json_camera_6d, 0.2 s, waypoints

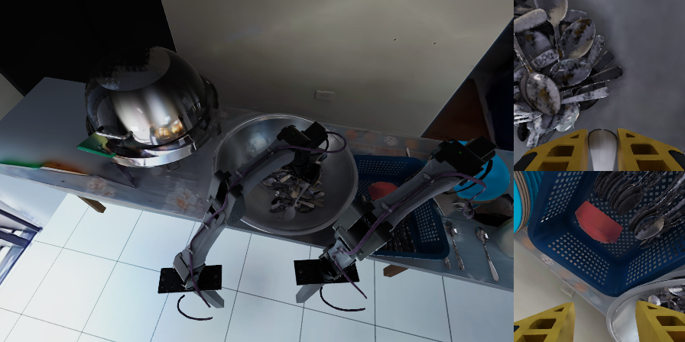R 464 40 757, 19 21 96, -81 59 4, 37. L 182 31 909, 37 51 78, 73 36 -58, 15. Camera 961, -2 -54 -84
{"right": {"position": [0.464, 0.040, 0.757], "rotation": [0.554, 0.784, -0.280, -0.809, 0.586, 0.038], "gripper": 0.037}, "left": {"position": [0.182, 0.031, 0.909], "rotation": [0.572, -0.783, 0.242, 0.732, 0.355, -0.581], "gripper": 0.015}}

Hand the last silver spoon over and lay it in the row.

{"right": {"position": [0.434, 0.027, 0.754], "rotation": [0.572, 0.785, -0.238, -0.805, 0.593, 0.020], "gripper": 0.038}, "left": {"position": [0.191, 0.005, 0.875], "rotation": [0.324, -0.905, 0.276, 0.816, 0.120, -0.566], "gripper": 0.000}}
